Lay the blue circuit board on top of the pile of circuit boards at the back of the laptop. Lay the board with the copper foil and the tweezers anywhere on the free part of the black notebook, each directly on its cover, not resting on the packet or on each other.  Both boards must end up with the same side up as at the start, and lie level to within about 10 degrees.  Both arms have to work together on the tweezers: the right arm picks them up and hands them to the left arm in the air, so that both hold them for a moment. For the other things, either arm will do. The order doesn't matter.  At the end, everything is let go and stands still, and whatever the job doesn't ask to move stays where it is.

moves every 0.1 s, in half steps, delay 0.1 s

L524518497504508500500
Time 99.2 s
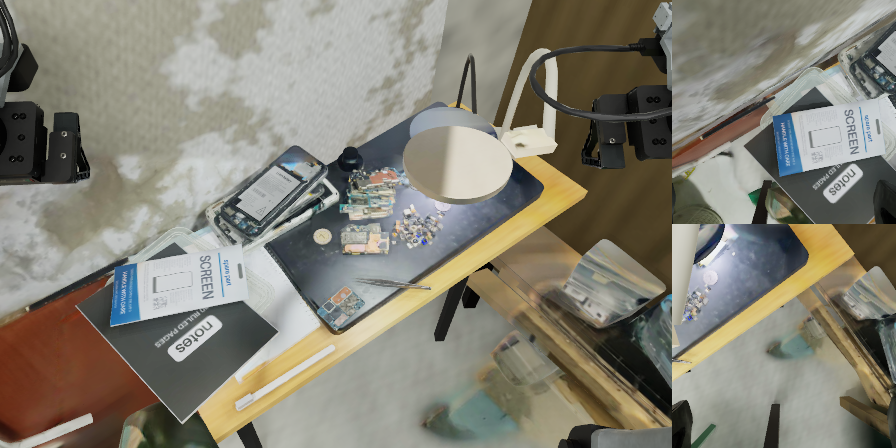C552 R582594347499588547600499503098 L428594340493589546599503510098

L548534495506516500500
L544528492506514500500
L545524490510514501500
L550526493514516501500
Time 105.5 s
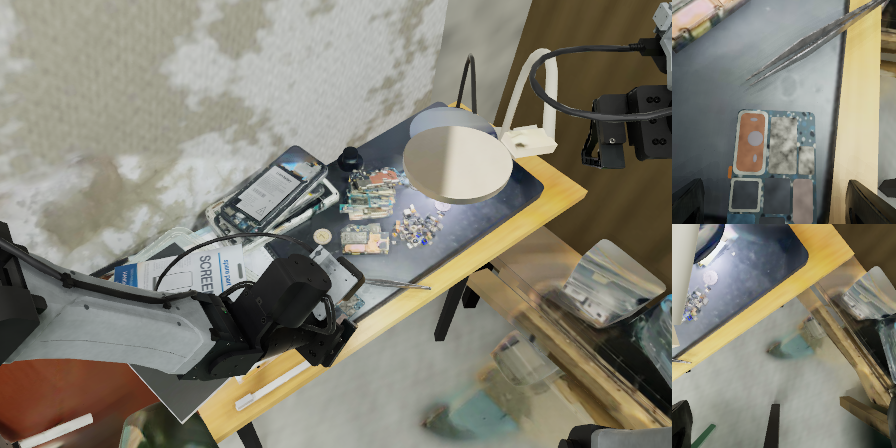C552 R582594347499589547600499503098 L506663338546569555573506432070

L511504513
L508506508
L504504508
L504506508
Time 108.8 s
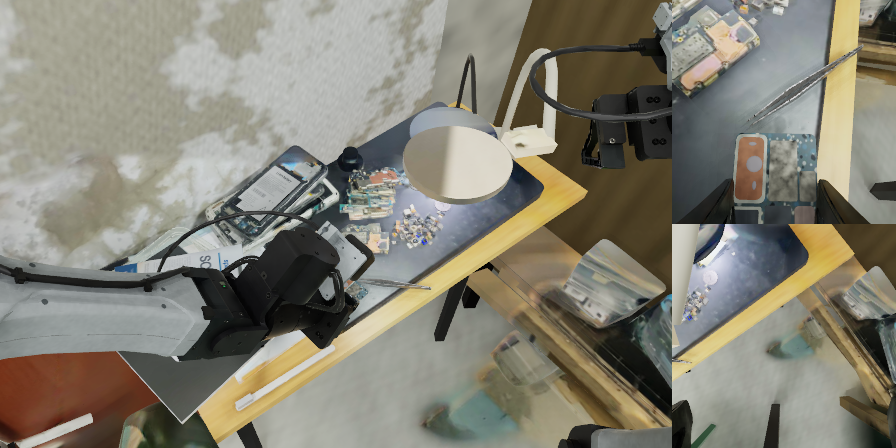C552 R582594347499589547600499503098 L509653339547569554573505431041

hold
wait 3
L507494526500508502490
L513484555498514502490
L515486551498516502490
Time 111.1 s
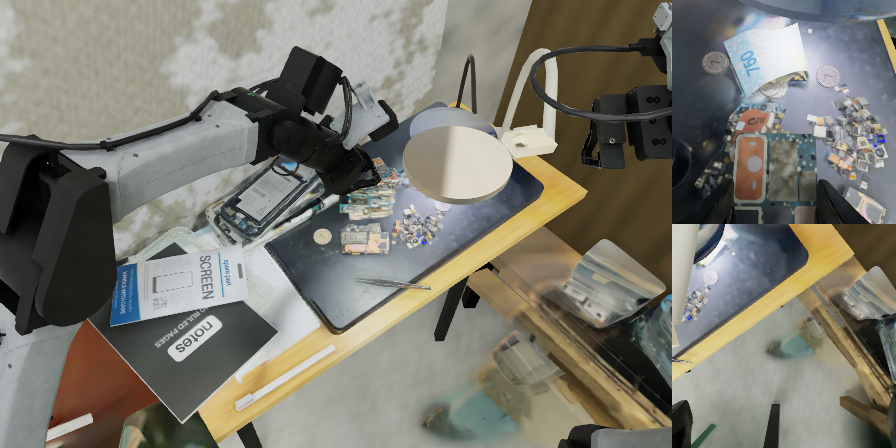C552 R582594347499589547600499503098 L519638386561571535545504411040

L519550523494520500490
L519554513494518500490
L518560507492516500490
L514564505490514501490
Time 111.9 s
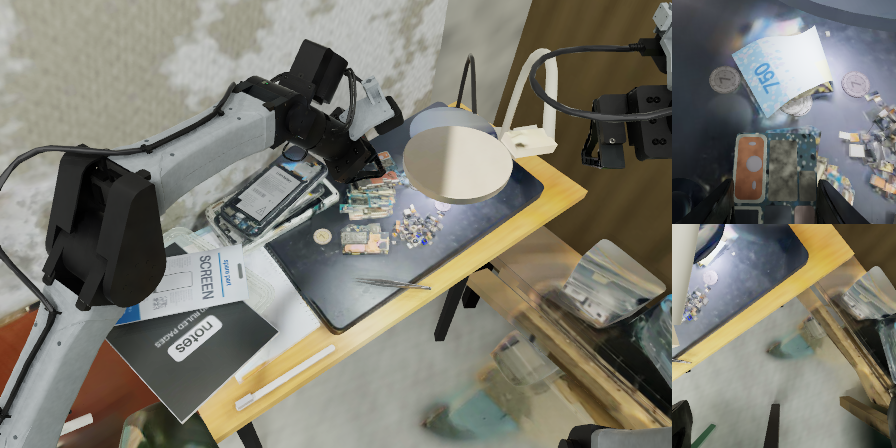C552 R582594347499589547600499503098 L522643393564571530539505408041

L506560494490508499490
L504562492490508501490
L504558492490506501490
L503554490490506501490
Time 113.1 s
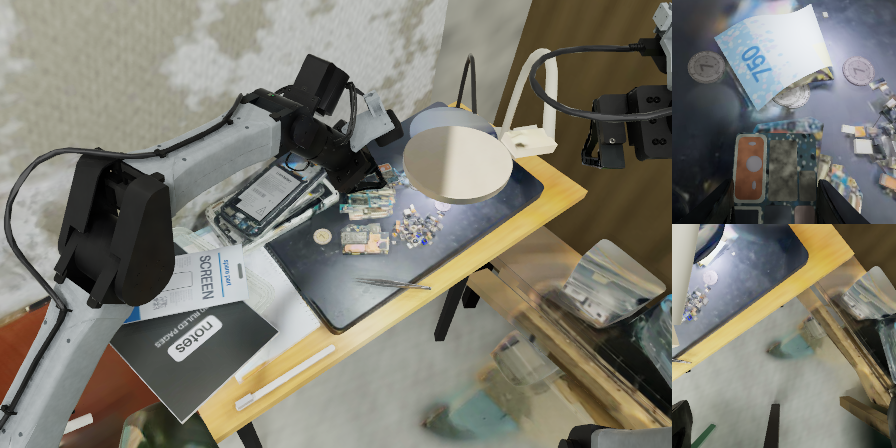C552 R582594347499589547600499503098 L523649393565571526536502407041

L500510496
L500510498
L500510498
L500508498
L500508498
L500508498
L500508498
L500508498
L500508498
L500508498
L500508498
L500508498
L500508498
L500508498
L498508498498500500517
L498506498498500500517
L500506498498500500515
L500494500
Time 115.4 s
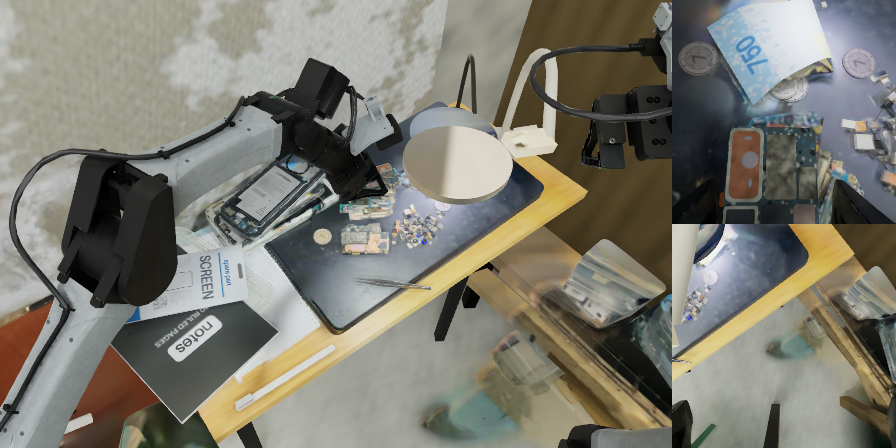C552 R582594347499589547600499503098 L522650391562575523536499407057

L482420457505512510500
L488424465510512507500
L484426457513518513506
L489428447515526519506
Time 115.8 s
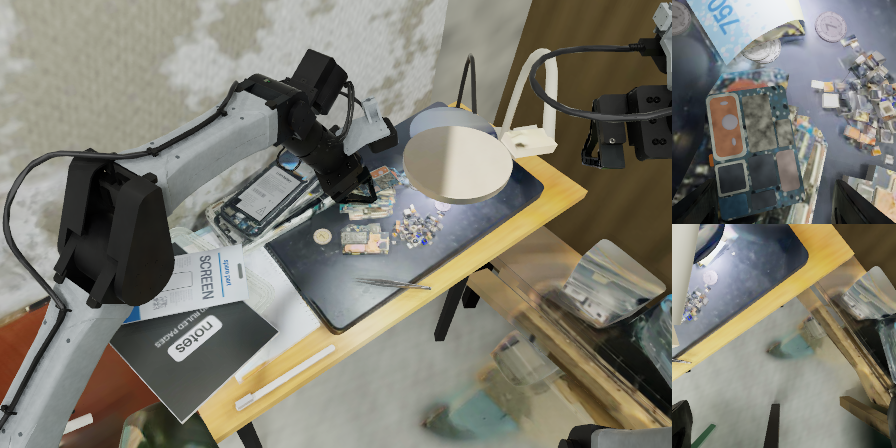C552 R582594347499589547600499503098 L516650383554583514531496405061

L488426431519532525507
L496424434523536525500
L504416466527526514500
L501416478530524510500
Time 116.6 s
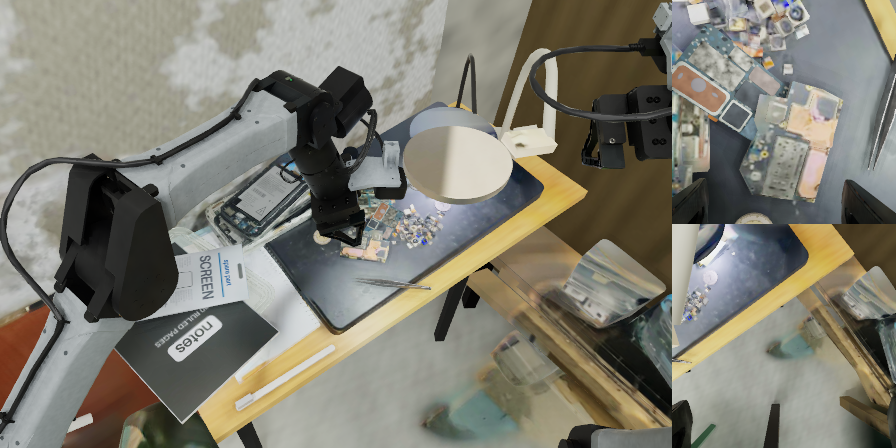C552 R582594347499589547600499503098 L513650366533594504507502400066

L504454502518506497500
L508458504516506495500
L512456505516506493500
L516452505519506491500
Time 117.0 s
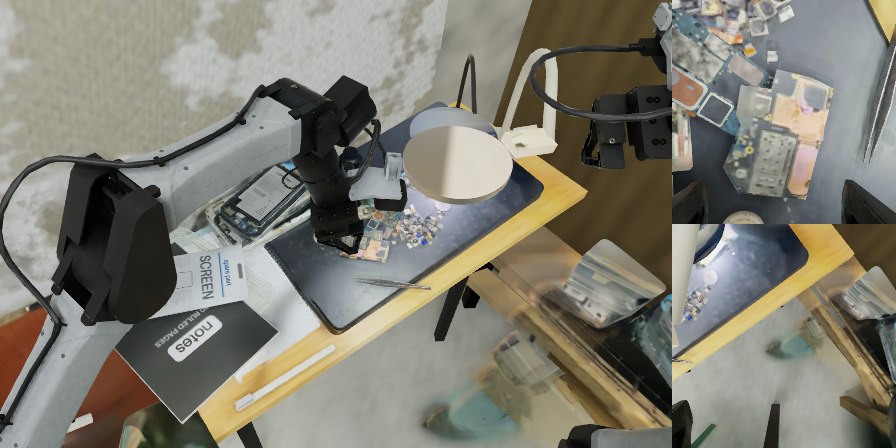C552 R582594347499589547600499503098 L512654365530595504505502400066

L514454505516504493500
L512450505516504493500
L516444507517504491500
L514442507517504491500
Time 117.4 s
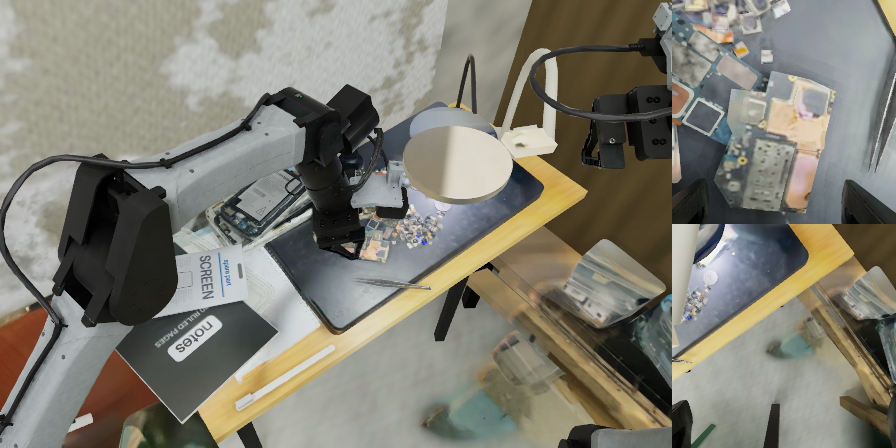C552 R582594347499589547600499503098 L512656364529596504505503400066

L514438509517504491500
L514438509517504491500
L514436509517504491500
L514436509517504489500
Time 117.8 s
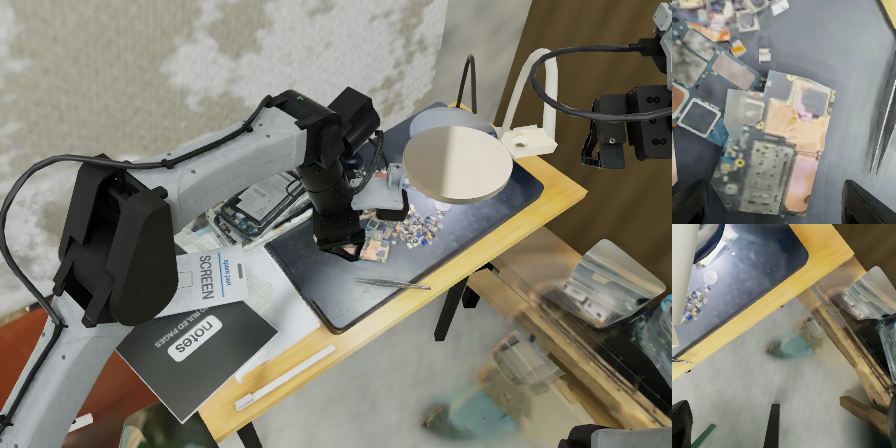C552 R582594347499589547600499503098 L512656364529596505504503400066

L512440509515504491500
L506454504508502492500
L502478502
L502496502
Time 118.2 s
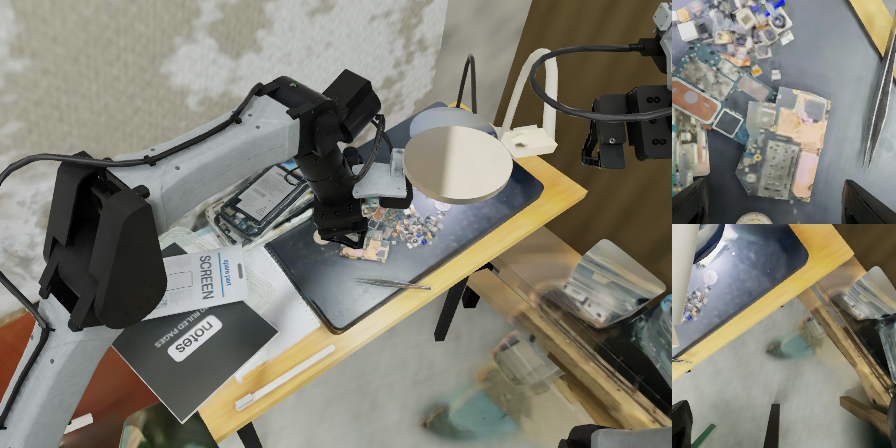C552 R582594347499589547600499503098 L514649365533594510503509400066

hold
hold
L504498494500508500510
L509498488500516502510
L515506483502524502500
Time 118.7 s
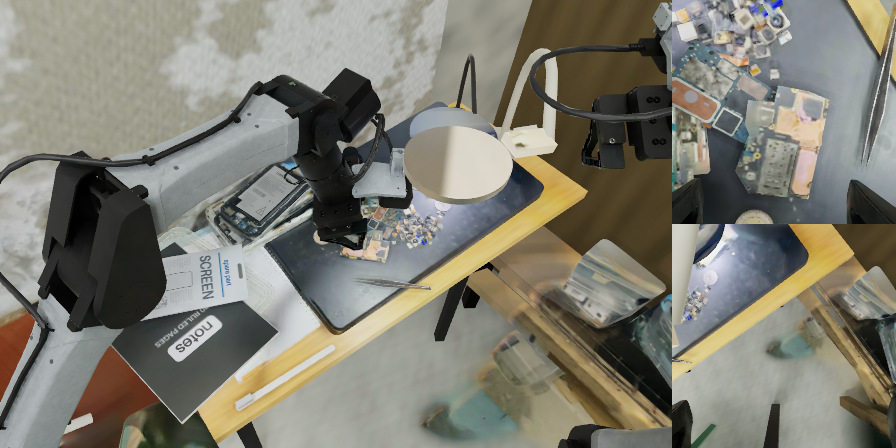C552 R582594347499589547600499503098 L514647364533594509499510400075

L521520479502530500500
L515548481498526502500
L509564486496518502500
L501576488492510504500
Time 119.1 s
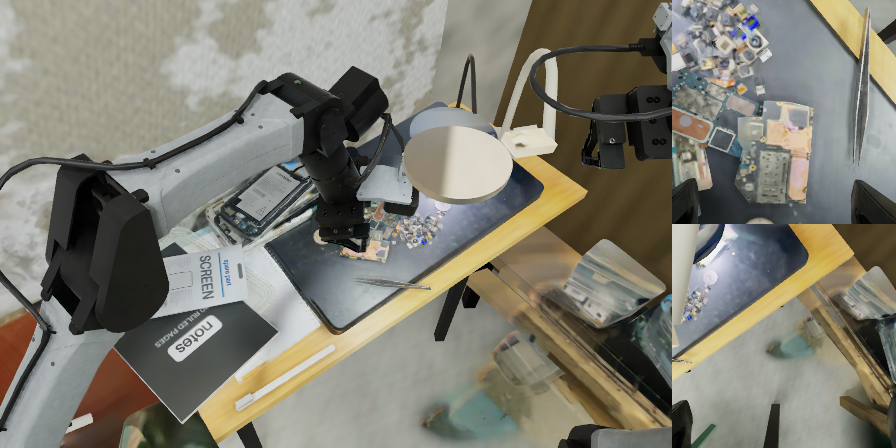C552 R582594347499589547600499503098 L517648364535593510488514402075

L497574488490506505500
L499564490490504503500
L500564492490502503500
L499566490488502503500
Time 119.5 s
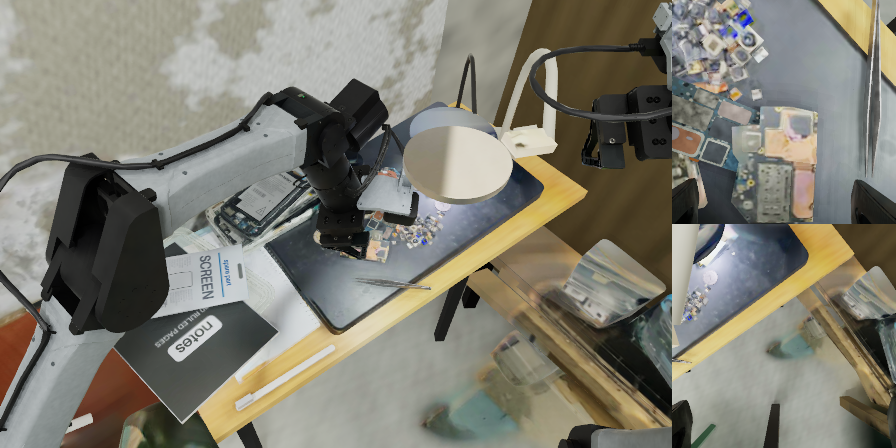C552 R582594347499589547600499503098 L517652364535593510486515402075

L498568492488500505500
L498572492486500505500
L500574494486500505500
L500566494488500505500
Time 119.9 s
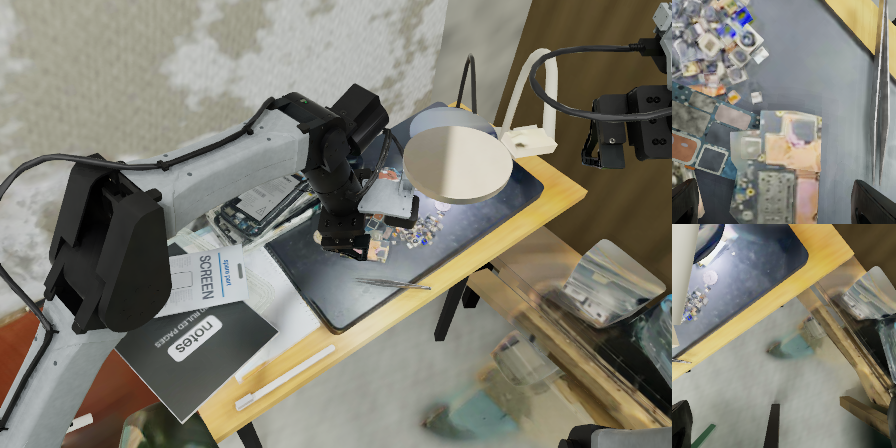C552 R582594347499589547600499503098 L517655364535593509486514402075

L500554494490500503500
L500544496492500502500
L500542496492500502500
L498542494490500503500
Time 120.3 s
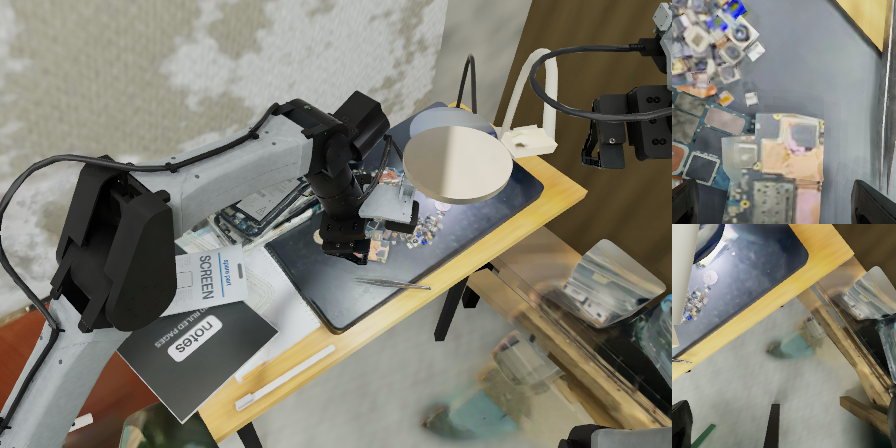C552 R582594347499589547600499503098 L517657364534594508486514402075

L498542492490500503500
L498538494492500502500
L498522496
L498518496
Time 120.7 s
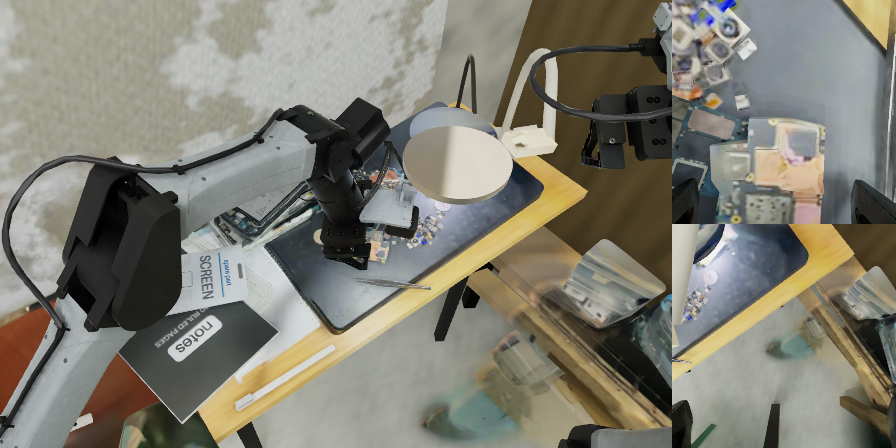C552 R582594347499589547600499503098 L518659364535594506486512402075

L494518494494500504500
L494518494496500504500
L496516494
L494516494
L494516494
L496494496
L498470498
L486466501
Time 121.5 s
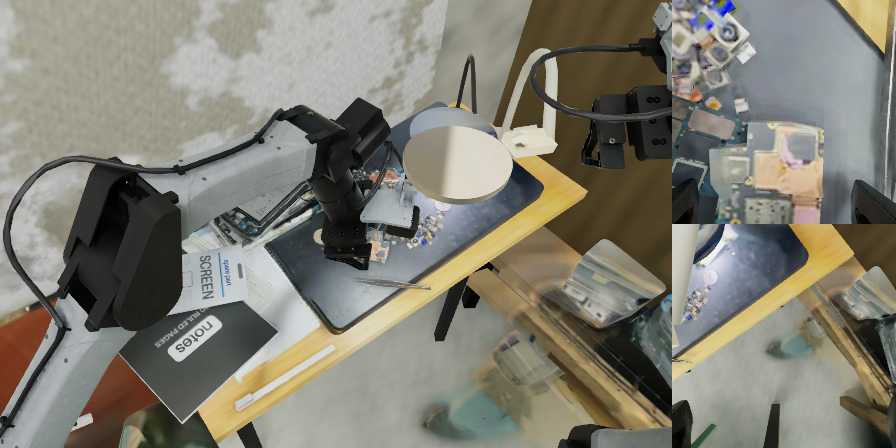C552 R582594347499589547600499503098 L517660362532595502485507401075

L479460511
L475470509506500494500
L470478506506500494500
L473480511506498496500
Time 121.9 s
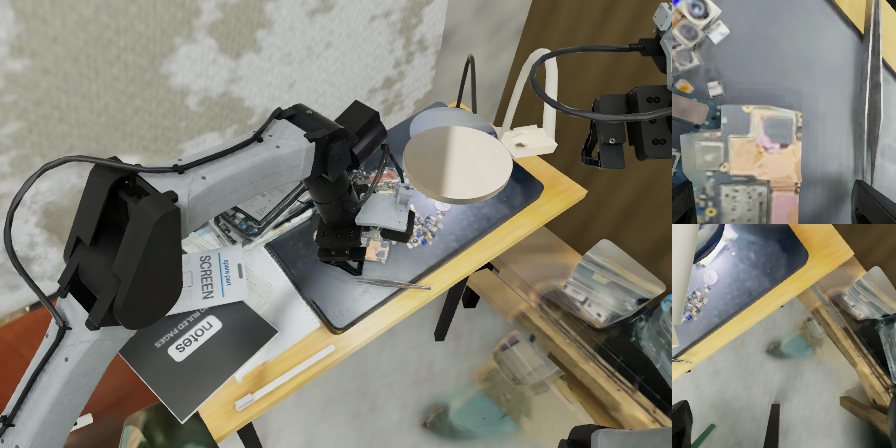C552 R582594347499589547600499503098 L514660361533594501484506401075

L479484513506498498500
L485486515508498498500
L487492515508498498500
L489494515506498500500
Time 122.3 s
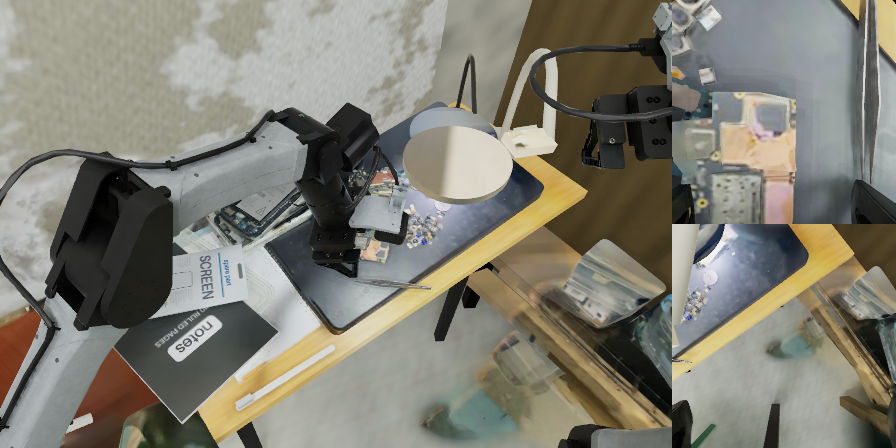C552 R582594347499589547600499503098 L514661361534594501484507402075

L489500517506496500500
L491504520506496500500
L491508520506496502500
L489506517504496502500
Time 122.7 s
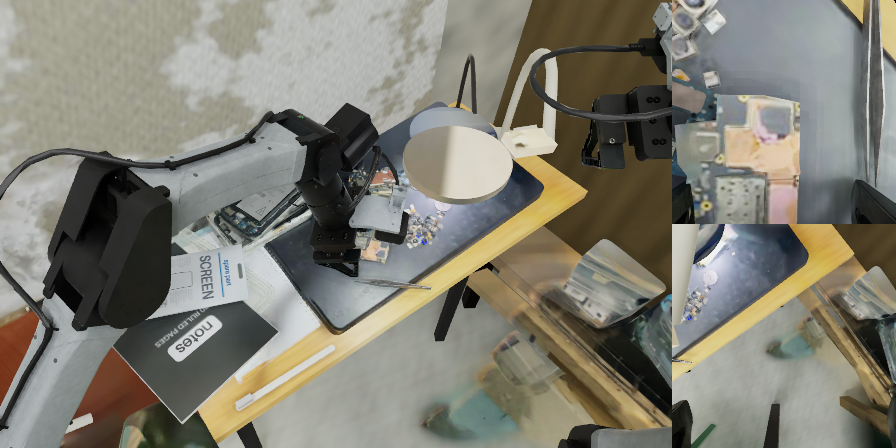C552 R582594347499589546600499503098 L514661361535594502484508402075

L489506517504496502500
L489506517504496502500
L489506517504496502500
L489506517504496502500
L489506517504496502500
L489506517504496502500
L489506517504496502500
L489506517504496502460
L489506517504496502460
L487506509502498504460
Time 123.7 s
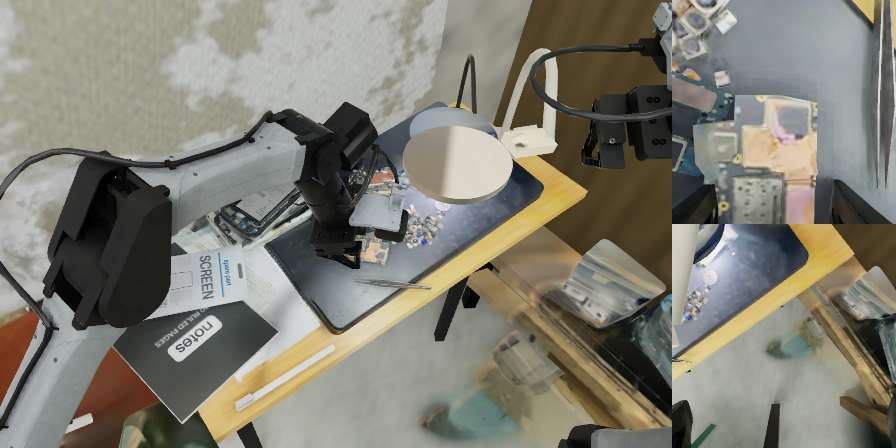C552 R582594347499589546600499503098 L514661363536593503484509402046

L488506507502498504460
L488506507502498504460
L488506507502498504460
L488492507
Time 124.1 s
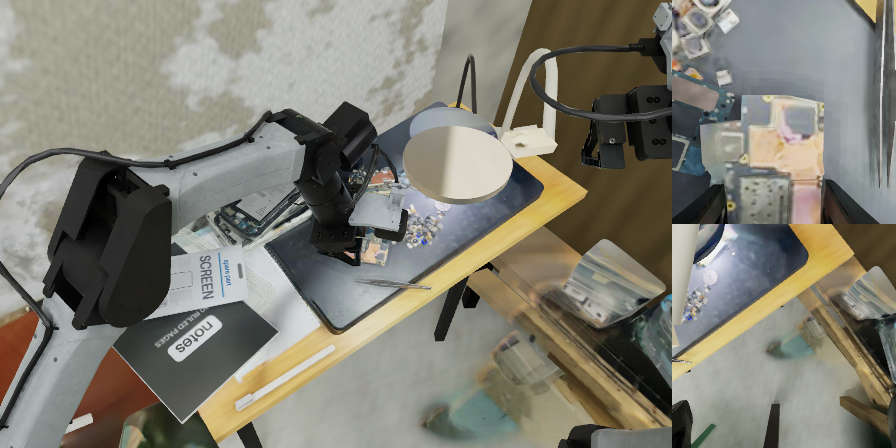C552 R582594347499589546600499503098 L514661363536593503484509402046

L488476507
L489446509
L495418514506498502490
L503420524512498497490
L510426535519498491490
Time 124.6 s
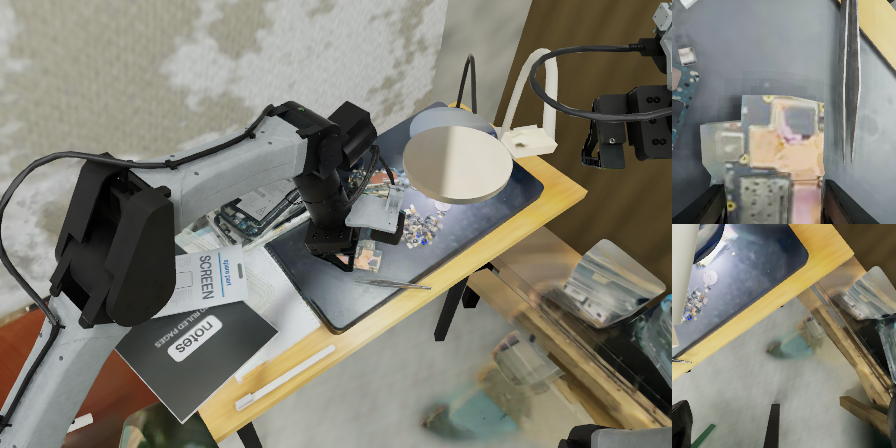C552 R582594347499589546600499503098 L512658360530595497484502401046

L508440529517498491490
L507444526516498493490
L505444526514498493490
L505444526514498493490
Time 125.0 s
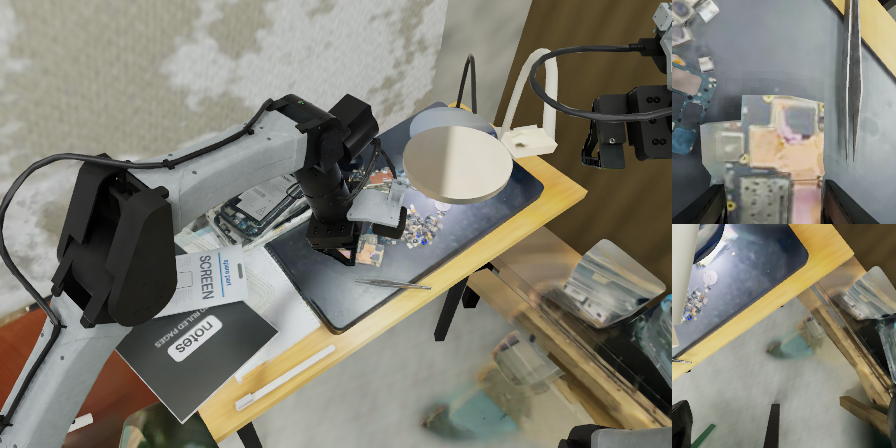C552 R582594347499589546600499503098 L513656361531595499484504401046

L505452522512498493490
L501466514510498497490
L500472508508500496490
L502472506506500496490
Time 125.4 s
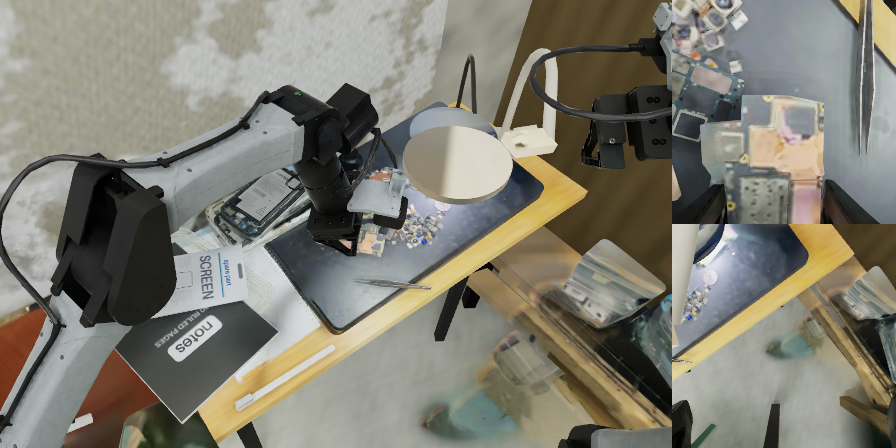C552 R582594347499589546600499503098 L513654363531595502485507401046

L504472504506500496490
L504476502504500496490
L502484500
L502494500
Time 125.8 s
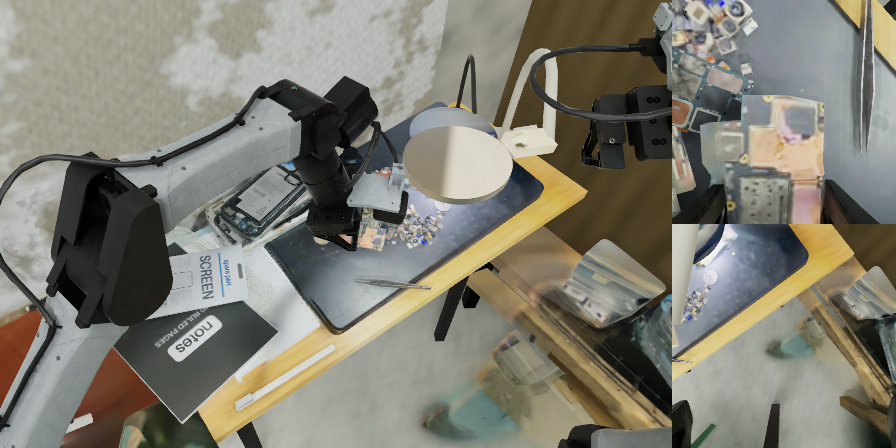C552 R582594347499589546600499503098 L513651364533594504485509402046

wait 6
L500504498
L500504498
L500504498
L500504498
L500504498
L485504485498490500490
L471504472498478500490
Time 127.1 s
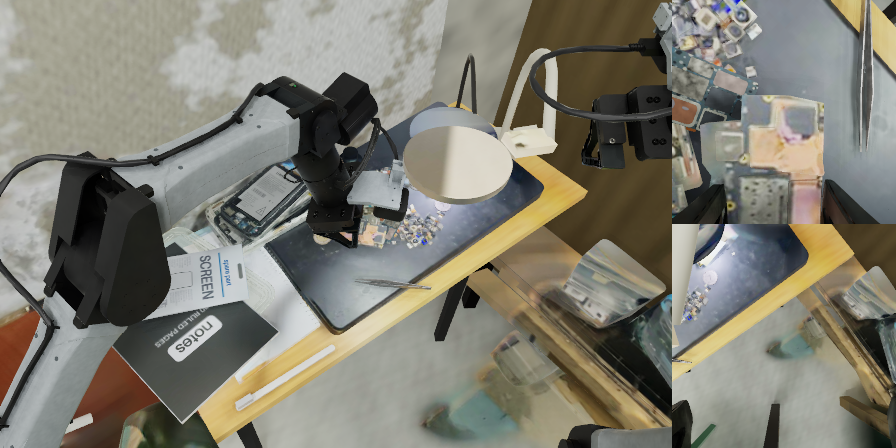C552 R582594347499589546600499503098 L513651364534594505486511402047

L448502453494464502490
L435494444494454502490
L429496440494448504490
L427502440492446504490
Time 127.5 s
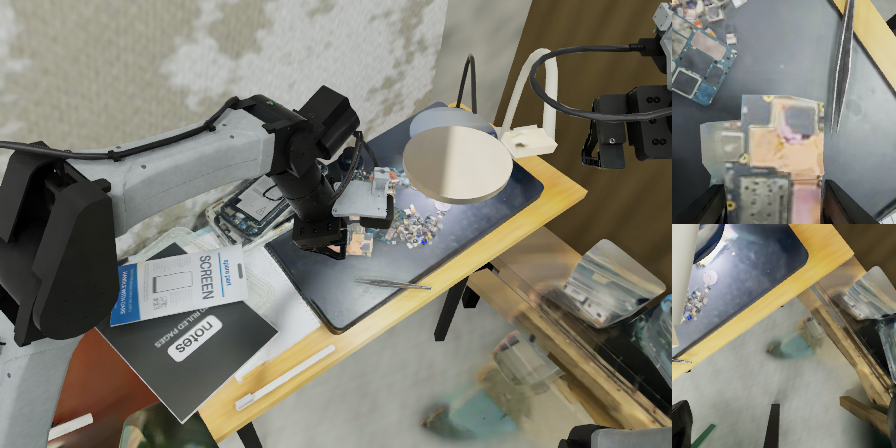C552 R582594347499589546600499503098 L505650357534593511503510401047

L427508440492444506490
L425512438492444506490
L427512438492442506490
L427512440494442504490
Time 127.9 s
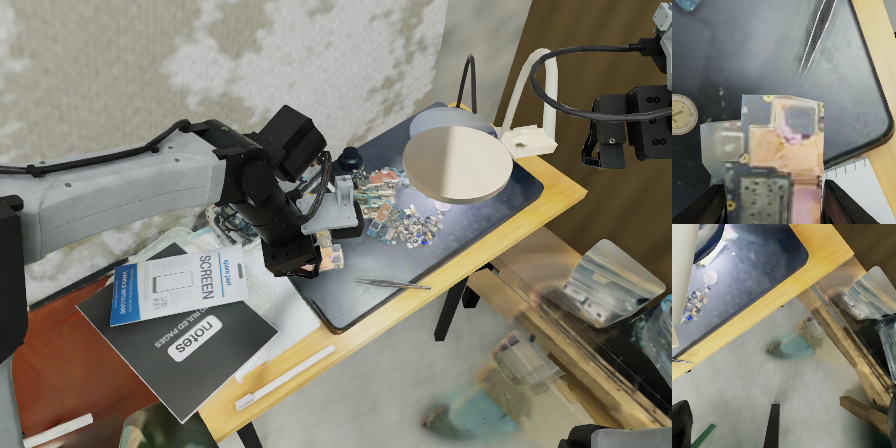C552 R582594347499589546600499503098 L492648347530594517533507406047

L427512442494442504490
L427514438494442504490
L431516438494444504490
L431516438494444504490
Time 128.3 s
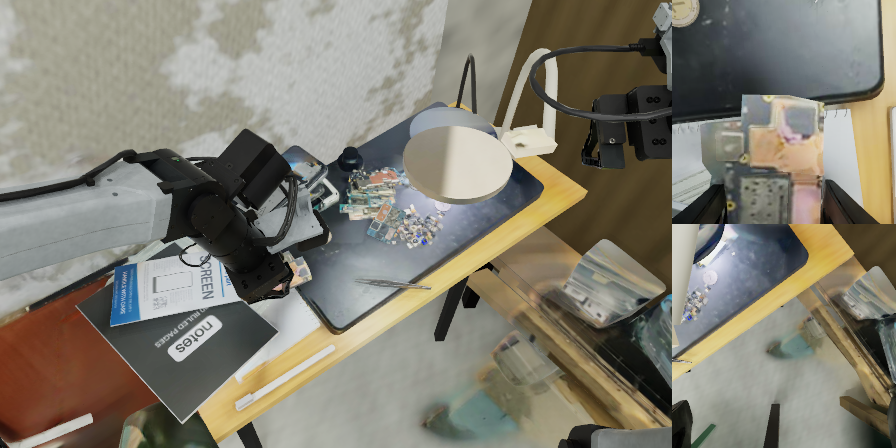C552 R582594347499589546600499503098 L483648339526594522554505416047

L431520440494444504490
L431520440496442504490
L433526442496444504490
L437530448496448504490
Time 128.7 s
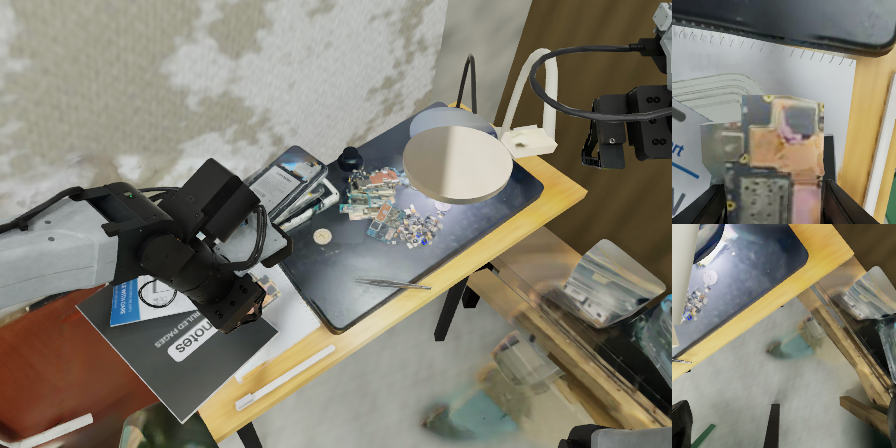C552 R582594347499589546600499503098 L473648329520594527576502436047

L446532459496456504490
L456538468496466506490
L465542472496474506490
L469544474498480506490
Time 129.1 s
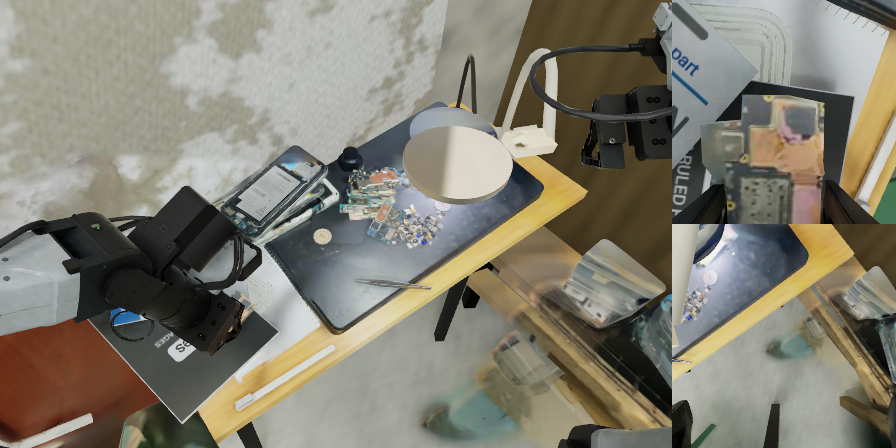C552 R582594347499589546600499503098 L467651325516595528586500449047

L473540476498484506490
L477534481498486508490
L481534485500490508490
L483536487500494508490
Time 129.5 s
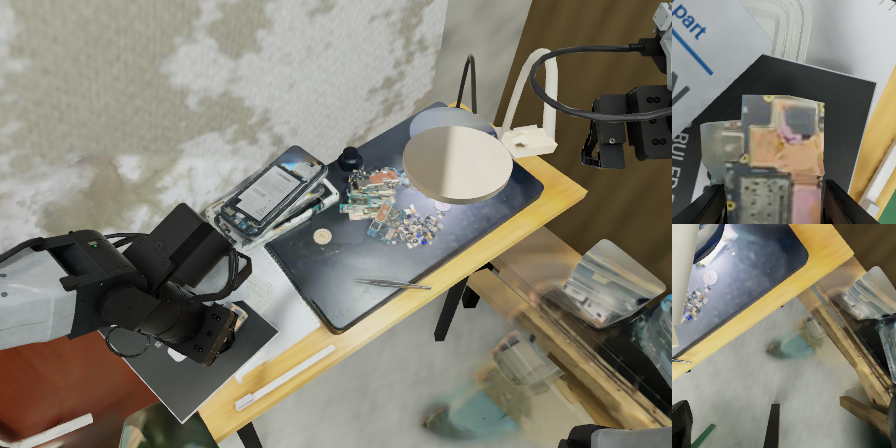C552 R582594347499589546600499503098 L466653324515595528589500453046

L481538487500496508490
L481538487498496508490
L483534487498496508490
L483528487497496510490
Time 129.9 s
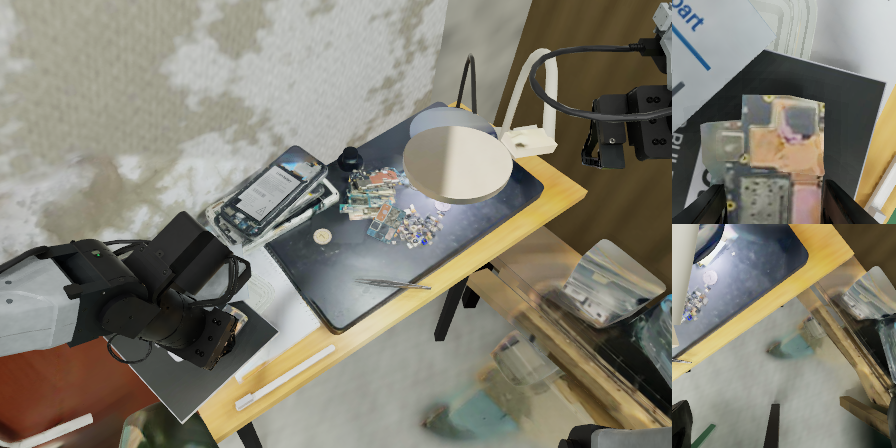C552 R582594347499589546600499503098 L466655323515595529589499454046

L483526487497496510490
L483526487497498510490
L485526487497498510490
L485526487497498510490
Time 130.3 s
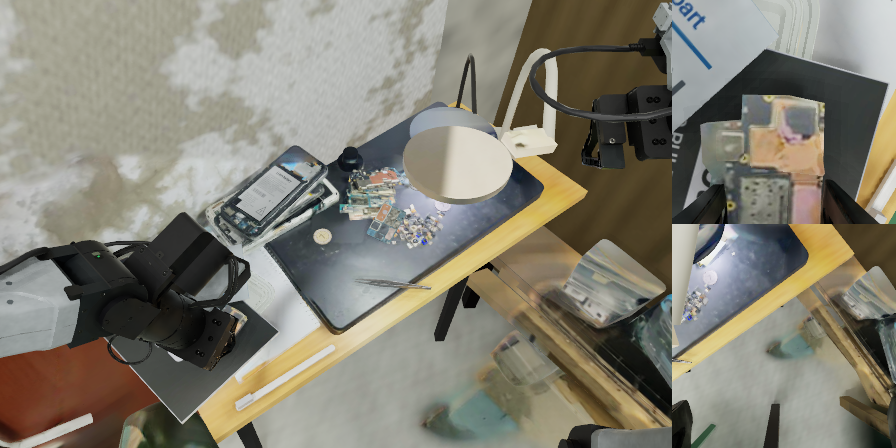C552 R582594347499589546600499503098 L465656323514595529589500455046

L486522491498498508490
L490516495
L496510498
L498504498
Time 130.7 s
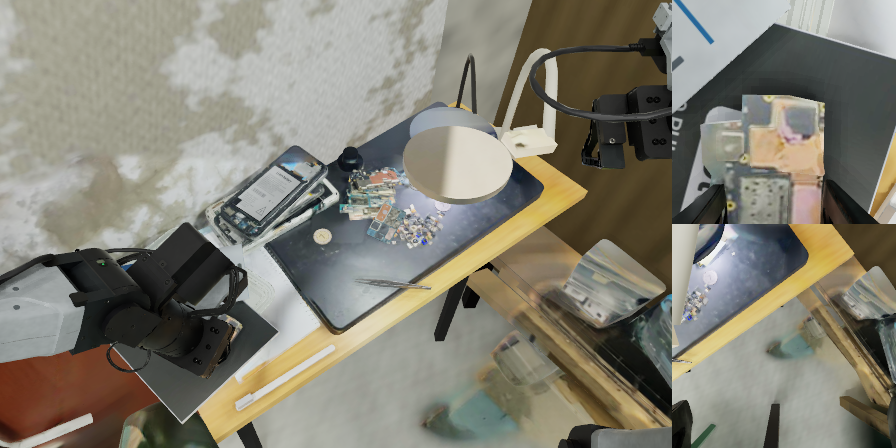C552 R582594347499589546600499503098 L464658322511595528590502456046

hold
hold
hold
L500502500500502500522
L500502500500502500522
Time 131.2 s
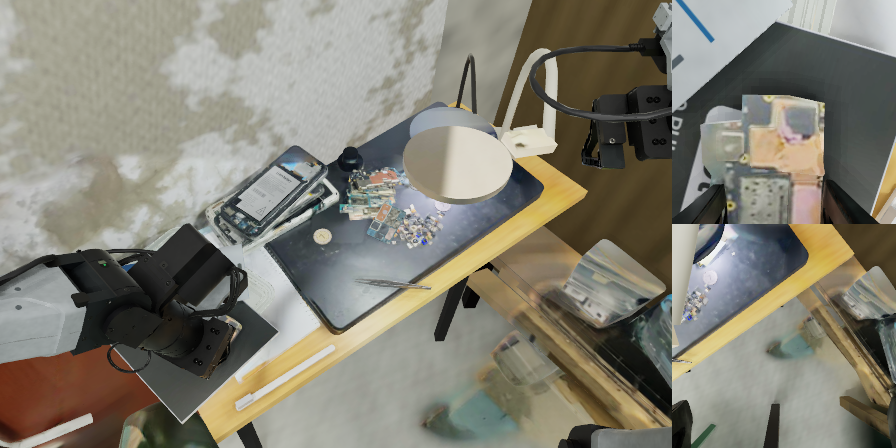C552 R582594347499589546600499503098 L464658322511595528590502456048

L500500498500500500519
hold
hold
hold
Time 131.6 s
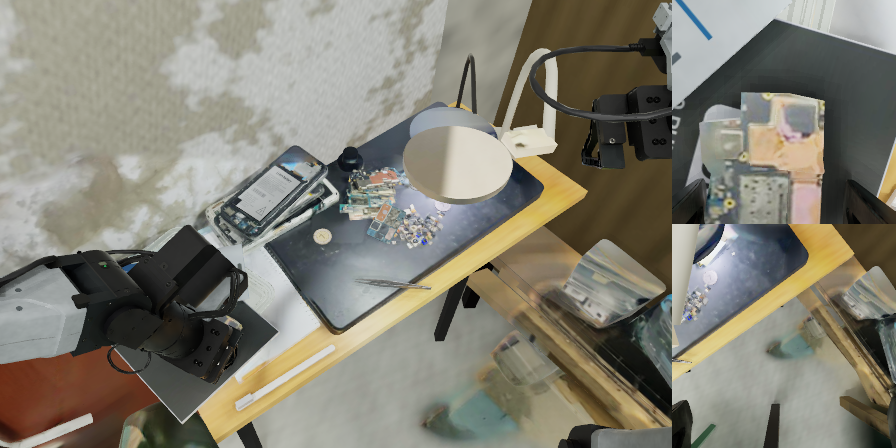C552 R582594347499589546600499503098 L464658322511595528590503456067

L500496500
L500496500
L506466506
L511438513
L542418538512502493500
L573410562525502483500
L581436565529502486500
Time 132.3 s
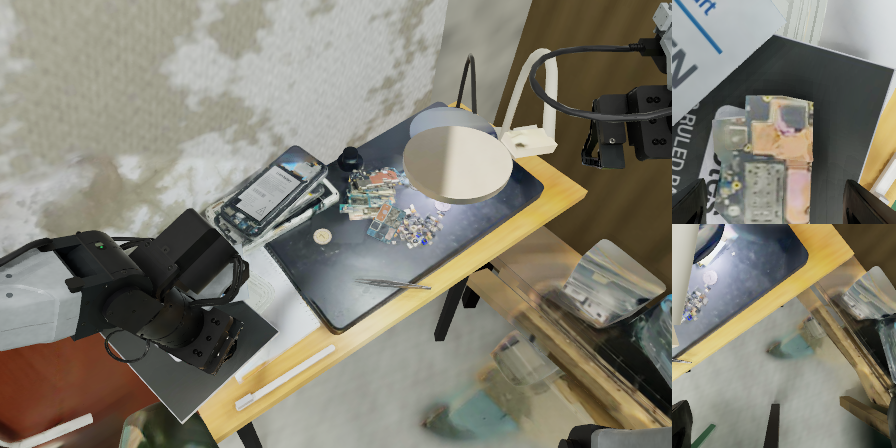C552 R582594347499589546600499503098 L468650324512595530589503455067

L579464564527502487500
L575476562527500489500
L550480545518498493500
L554476547521498491500
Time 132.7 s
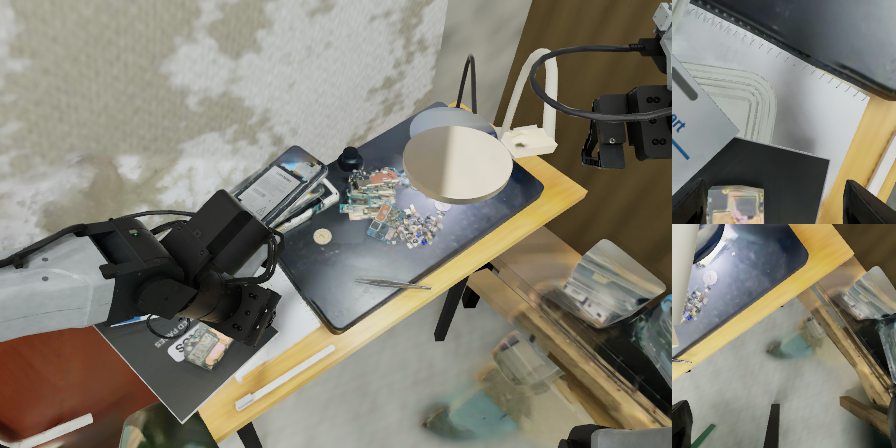C552 R582594347499589546600499503098 L479648332518589541588504453067

L563474556525500487500
L577474564527500487500
L552480545518500493500
L554480545520500493495
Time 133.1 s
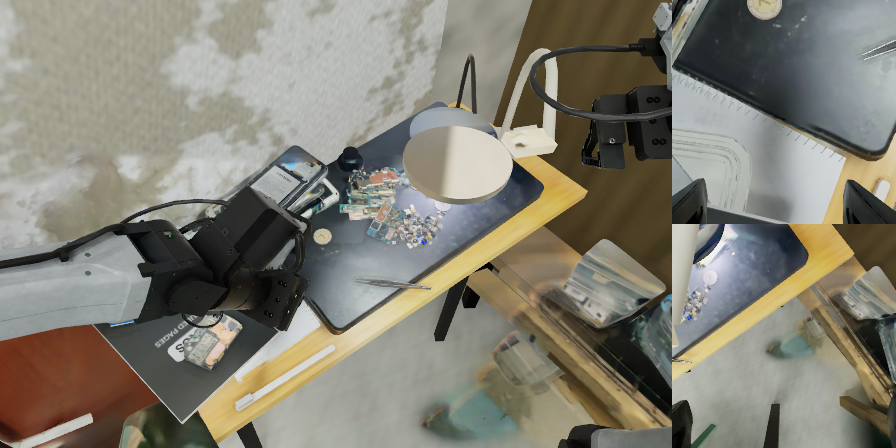C552 R582594347499589546600499503098 L489647340523583551588505453066

L563476554525502489495
L577474562527502487500
L552478545518502493500
L554478545520504493500
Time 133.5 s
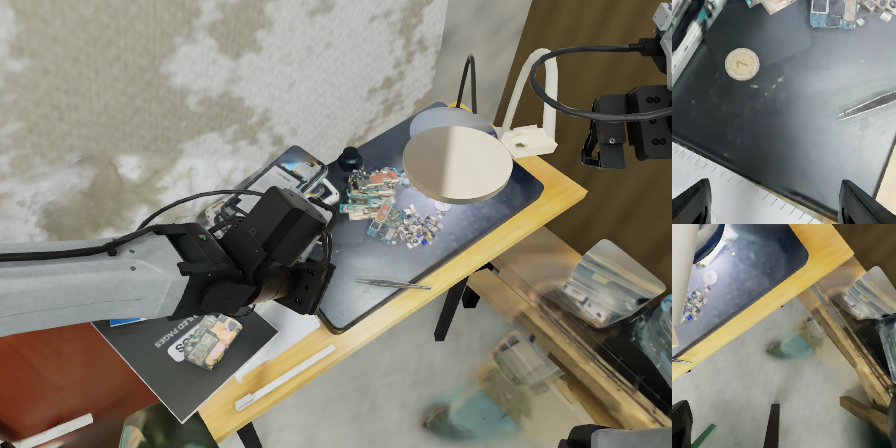C552 R582594347499589546600499503098 L497647346527576558588504453063

L565476554525504491500
L579476560529506490500
L554482543520504495500
L550486543518504497494
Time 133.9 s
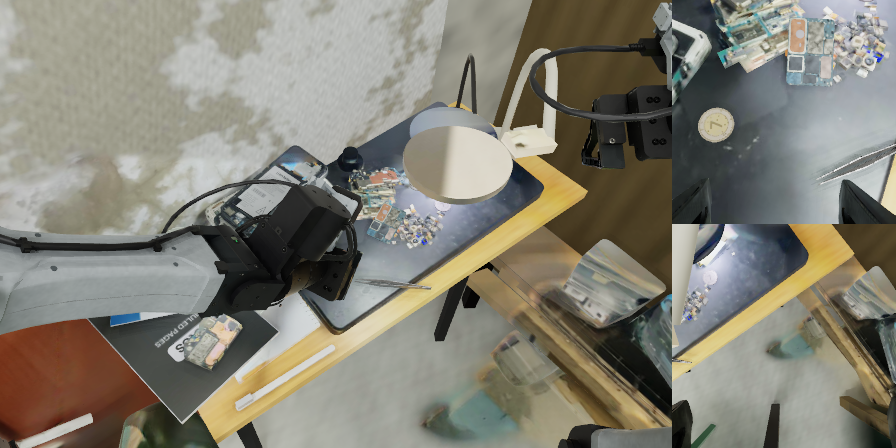C552 R582594347499589546600499503098 L507647353532568566588504452063

L555484549520504495494
L559486551520504493500
L550492543516504497500
L536488532514502497500
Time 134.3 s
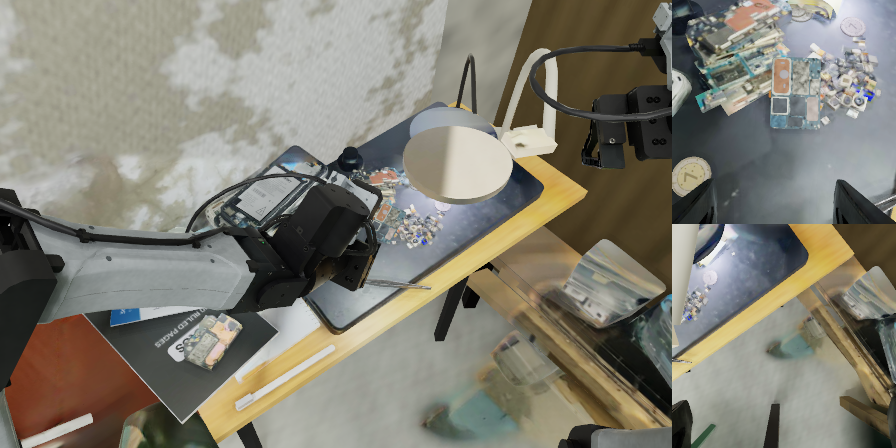C552 R582594347499589546600499503098 L514648360535561571588505452058

L531488528512502497500
L527492525510502499500
L527496525508502498500
L525496525506502498500
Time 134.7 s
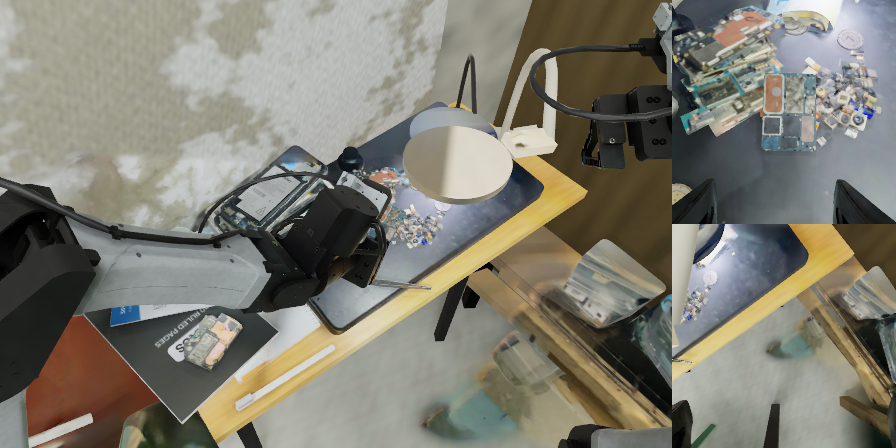C552 R582594347499589546600499503098 L517650362536559572587506452058

L523492525506502498500
L523490525508502496500
L521490525508502496500
L517492523506502498500
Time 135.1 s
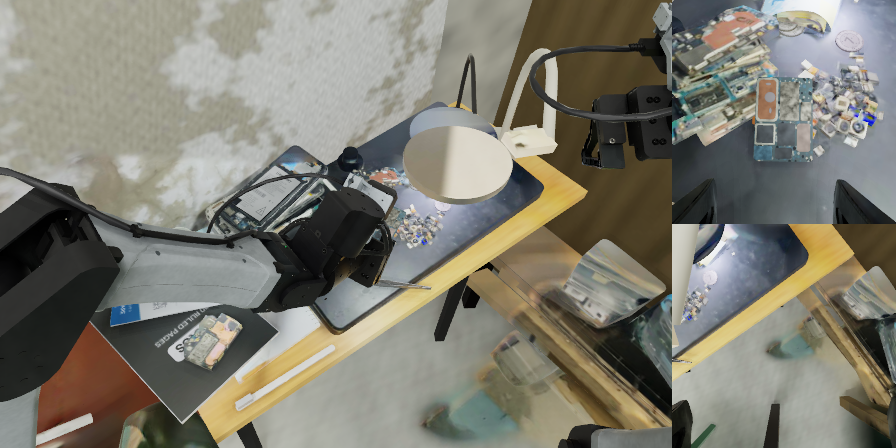C552 R582594347499589546600499503098 L519652364536558573587506451058

L515490521
L515484519506502498500
L513482519506502498500
L511482519506502498500
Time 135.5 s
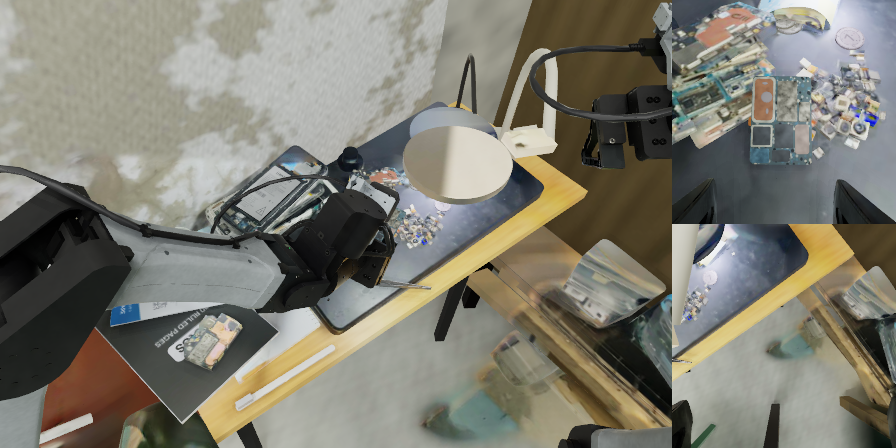C552 R582594347499589546600499503098 L519652364536558573587507451058

L513482517506502496500
L513482517504502496500
L509486511
L506492506
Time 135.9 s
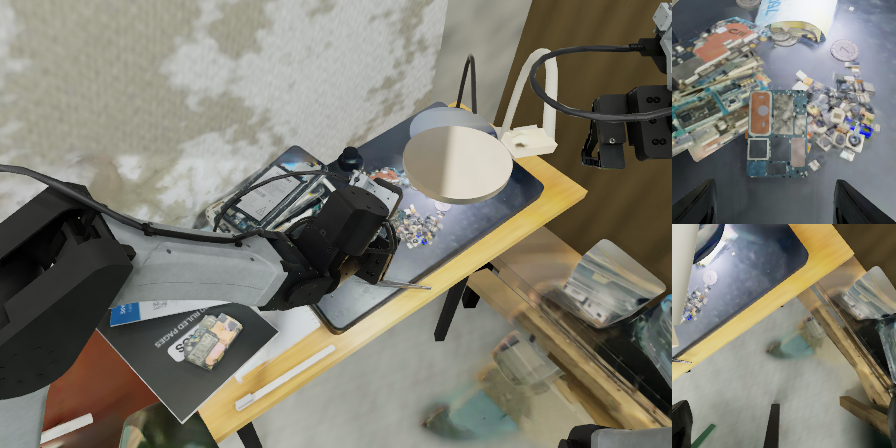C552 R582594347499589546600499503098 L521650365538556574587506451058

hold
hold
hold
hold
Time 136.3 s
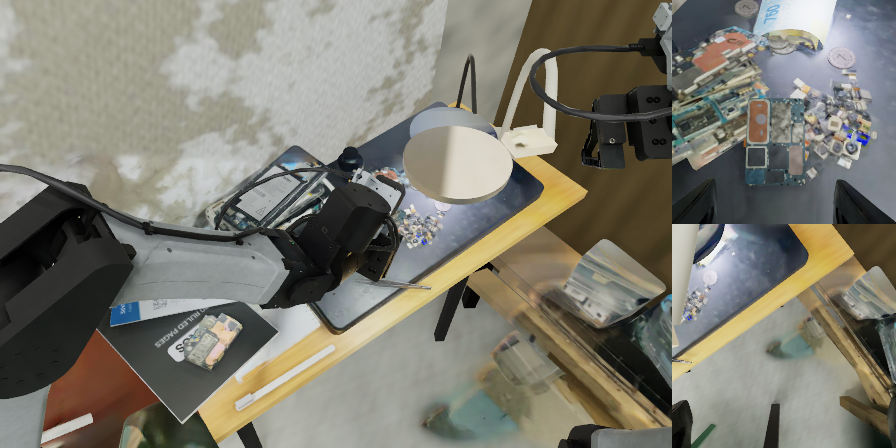C552 R582594347499589546600499503098 L521650366538556574587507450058

hold
L498502502
L496502502
hold
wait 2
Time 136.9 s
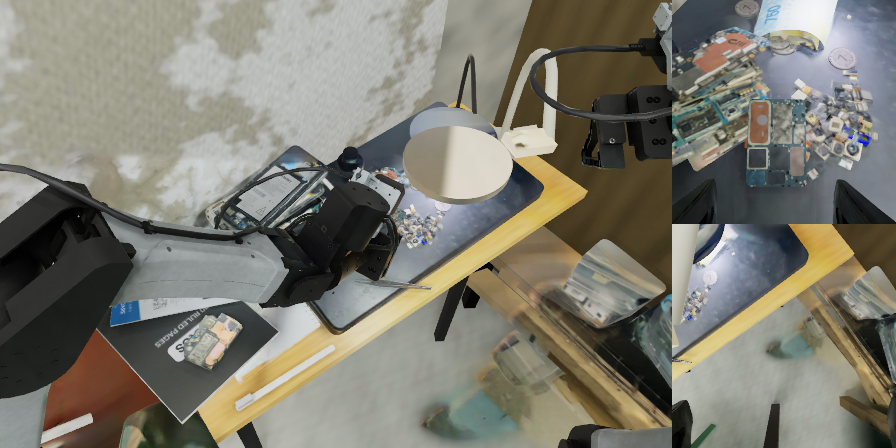C552 R582594347499589546600499503098 L521650366538556574587507450058

hold
L504510508
L507520518
L509530523
L509528521
L511518517
